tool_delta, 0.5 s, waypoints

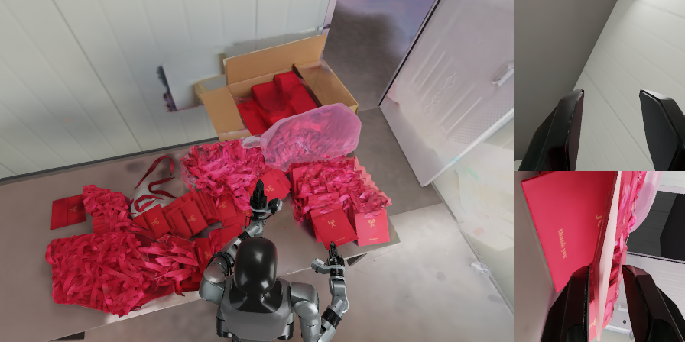R 326 1117 300, 5 22 97, -7 -97 23, 20. L 26 928 474, -2 -88 47, 23 45 86, 35. Camera 1186, 2 87 50, 100 -2 0

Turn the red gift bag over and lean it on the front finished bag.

R508486516543501486531 L500500500500500500499
